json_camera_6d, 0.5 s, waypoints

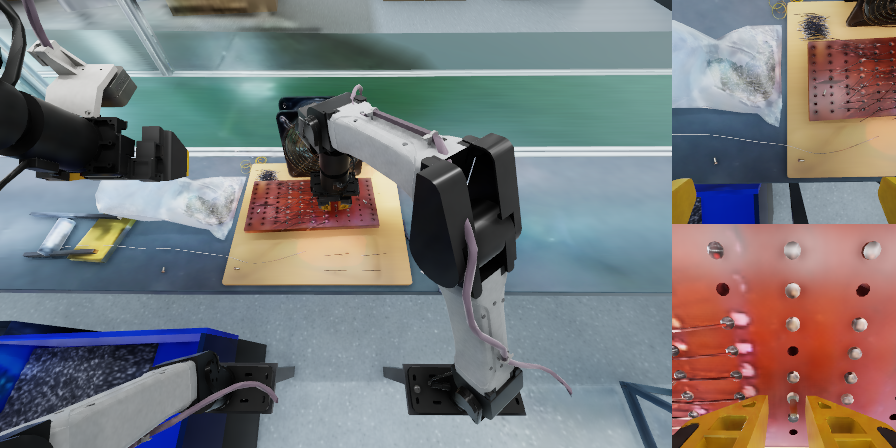R -4 -46 579, -1 48 88, 100 -4 3, 18. L -270 -80 332, 1 4 100, 100 0 -1, 94. Camera 550, -1 -50 -87
{"right": {"position": [-0.004, -0.046, 0.579], "rotation": [-0.049, -0.876, 0.480, 0.999, -0.040, 0.029], "gripper": 0.018}, "left": {"position": [-0.270, -0.080, 0.332], "rotation": [-0.001, -0.999, 0.036, 1.000, -0.002, -0.015], "gripper": 0.094}}

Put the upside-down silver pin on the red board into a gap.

{"right": {"position": [-0.001, -0.042, 0.581], "rotation": [-0.049, -0.868, 0.495, 0.999, -0.043, 0.022], "gripper": 0.018}, "left": {"position": [-0.270, -0.080, 0.332], "rotation": [-0.001, -0.999, 0.035, 1.000, -0.001, -0.015], "gripper": 0.094}}
